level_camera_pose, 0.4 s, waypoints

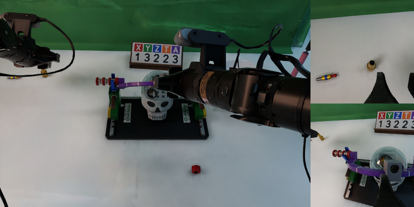R 51 355 381, -37 57 73, 93 27 26, 34. L -290 451 547, 3 78 63, 100 2 -7, 30. Camera 537, 2 75 67, 100 -3 0
R513589345463557573593527526034 L427613387503578563600502493030

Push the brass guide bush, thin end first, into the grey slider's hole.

R513589345463557573593527526035 L421617390503582557600499496032
